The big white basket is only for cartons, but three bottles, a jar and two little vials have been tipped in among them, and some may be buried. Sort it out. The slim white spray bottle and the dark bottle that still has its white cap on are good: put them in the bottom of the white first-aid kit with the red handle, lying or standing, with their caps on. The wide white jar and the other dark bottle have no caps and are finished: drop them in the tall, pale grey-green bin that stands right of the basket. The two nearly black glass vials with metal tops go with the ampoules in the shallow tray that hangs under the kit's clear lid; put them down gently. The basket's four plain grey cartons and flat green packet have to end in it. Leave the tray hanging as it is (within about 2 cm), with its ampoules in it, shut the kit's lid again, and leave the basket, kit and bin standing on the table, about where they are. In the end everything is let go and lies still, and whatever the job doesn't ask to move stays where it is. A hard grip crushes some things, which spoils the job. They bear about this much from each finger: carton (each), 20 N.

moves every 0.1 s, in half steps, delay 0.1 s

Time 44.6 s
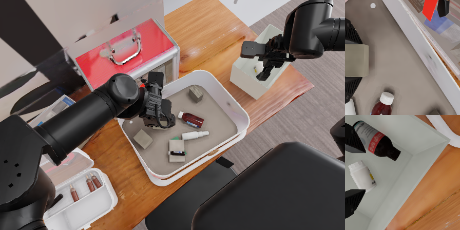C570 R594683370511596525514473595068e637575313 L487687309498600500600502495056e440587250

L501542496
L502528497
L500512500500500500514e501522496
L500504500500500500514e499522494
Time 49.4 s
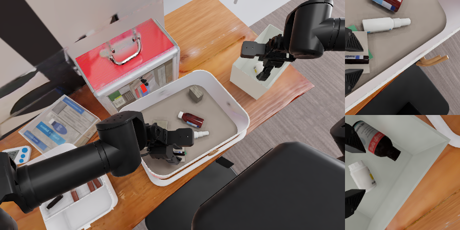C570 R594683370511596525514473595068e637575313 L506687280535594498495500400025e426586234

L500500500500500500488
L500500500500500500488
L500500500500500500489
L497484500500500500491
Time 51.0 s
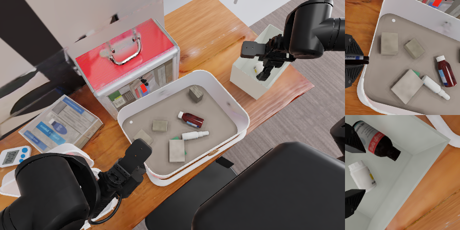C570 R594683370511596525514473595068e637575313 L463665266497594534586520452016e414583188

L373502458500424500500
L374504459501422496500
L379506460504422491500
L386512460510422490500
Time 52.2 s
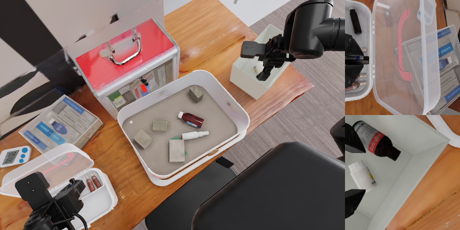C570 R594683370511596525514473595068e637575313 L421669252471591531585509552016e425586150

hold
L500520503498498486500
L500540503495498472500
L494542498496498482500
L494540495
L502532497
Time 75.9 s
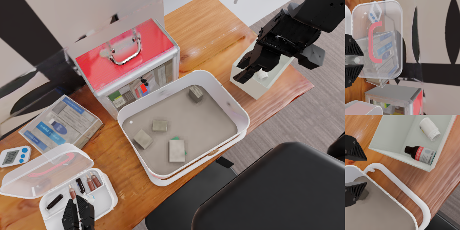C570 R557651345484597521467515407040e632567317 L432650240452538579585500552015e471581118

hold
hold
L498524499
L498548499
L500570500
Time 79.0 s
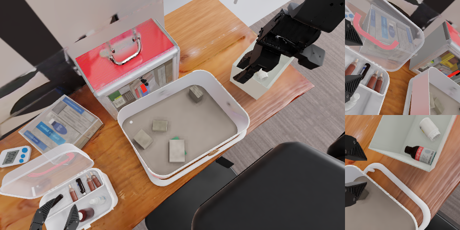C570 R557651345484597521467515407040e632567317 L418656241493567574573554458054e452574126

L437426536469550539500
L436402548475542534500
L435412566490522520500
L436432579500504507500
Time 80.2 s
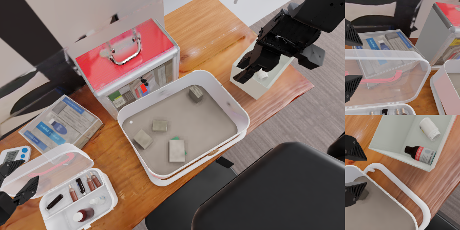C570 R557651345484597521467515407040e632567317 L399646259493573568541564435055e434579140

L540504440511502508500
L544508436513500507500
L549518429513500507500
L550526427514500508500
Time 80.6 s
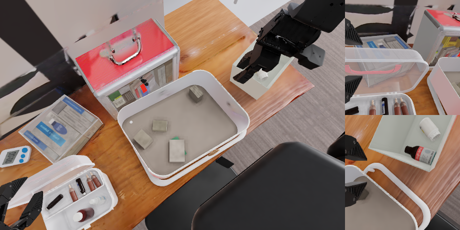C570 R557651345484597521467515407040e632567317 L405644249488564576535574443056e446575130

L551540426516500509500
L549542429520500510500
L545548434520500510500
L540556438520498510500e551518477
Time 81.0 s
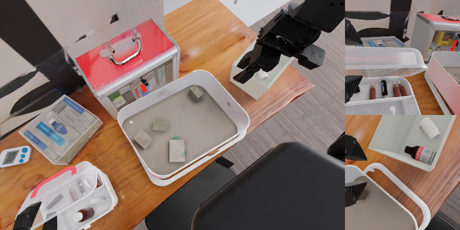C570 R557651345484597521467515407040e632567317 L415652234483551584527585454055e459573122

L534558446517498507500e536524484
L528558454514498505500
L524552463509498504500
L521548468506498502500
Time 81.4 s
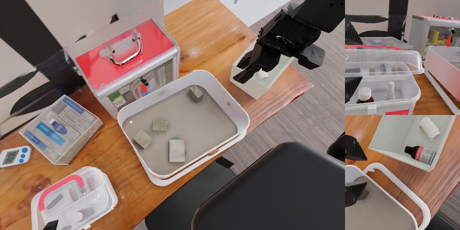C570 R557651345484597521467515407040e632567317 L421664224480540589522591464055e465577120

L513536475
L511530478
L512516479
L514506478
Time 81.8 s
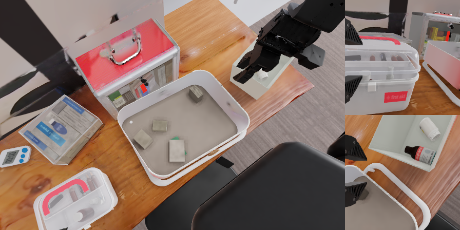C570 R557651345484597521467515407040e632567317 L424669220479539590522591465055e467576119

L515474479492504504500
L516446482481510506500
L494428525473514510500
L474426563468516514500
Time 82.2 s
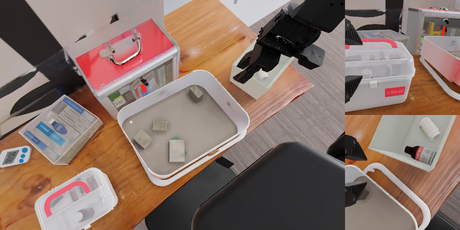C570 R557651345484597521467515407040e632567317 L425661217482551584518586452055e469571119

L453442599485512511500
L439464616498506506500
L435486614
L435494608
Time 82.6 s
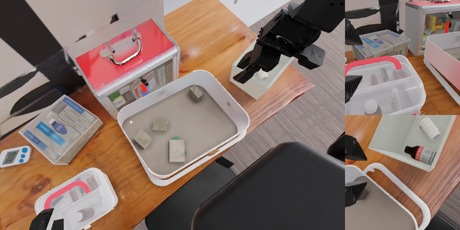C570 R557651345484597521467515407040e632567317 L412654241484557581512582445055e454573125

L452518581e421546542
L466536554e442538537
L482538524
L494528508
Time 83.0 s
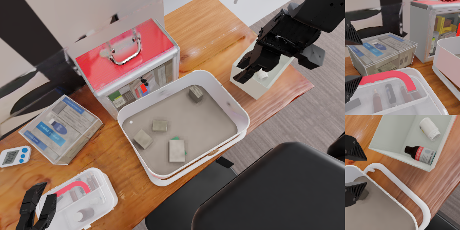C570 R557651345484597521467515407040e632567317 L406659251484556581511583445055e445578130

L510480483
L524438463
L526416457
L526414460
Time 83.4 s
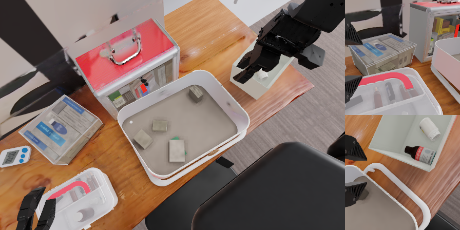C570 R557651345484597521467515407040e632567317 L410650244484557581512582445055e450576127

L515448479
L504482498
L502498504
hold
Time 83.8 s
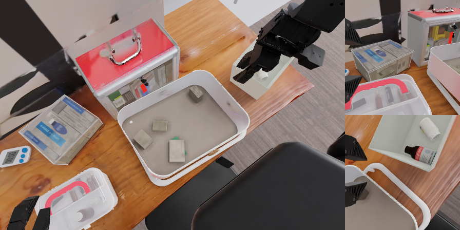C570 R557651345484597521467515407040e632567317 L412644241484556581511583445055e457574123

hold
hold
hold
hold
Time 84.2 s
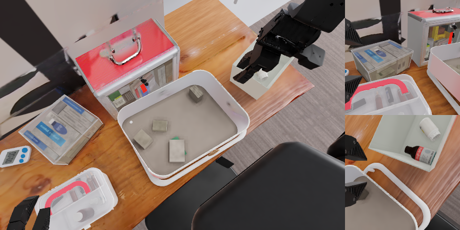C570 R557651345484597521467515407040e632567317 L412644242484556581511583445055e457574123

hold
hold
hold
hold
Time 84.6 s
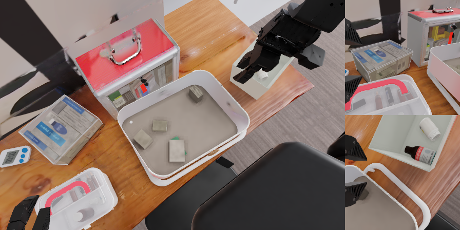C570 R557651345484597521467515407040e632567317 L412644242484556581511583445055e457574123

hold
hold
hold
hold
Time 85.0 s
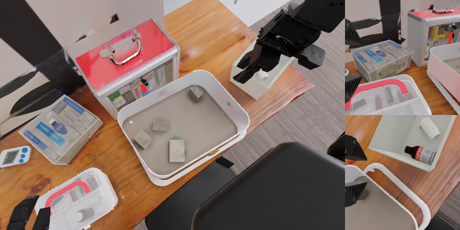C570 R557651345484597521467515407040e632567317 L412644242484556581511583445055e457574123

done
